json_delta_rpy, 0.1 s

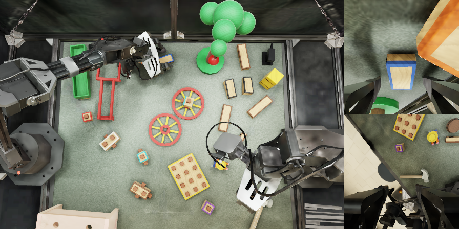R -78 -182 273, -43 5 -90, 72 -59 -38, 43. L 342 23 15, 17 -47 -87, 94 35 -1, 56. Camera 14 -3 861, 15 1 -99, 1 -100 0

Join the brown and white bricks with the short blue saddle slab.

{"left": {"grip": 0.92}}
